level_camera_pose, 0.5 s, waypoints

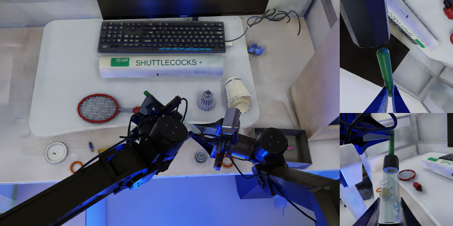R 60 718 292, -95 -3 31, 30 26 92, 26. L -51 635 342, -10 35 93, -70 64 -31, 9. Camera 909, 0 90 43, 100 1 0
R515680323405497531530526592026 L487659336490535593430564469009

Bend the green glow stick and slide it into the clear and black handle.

R515680323405497532530526592000 L489659335503519598432572488000
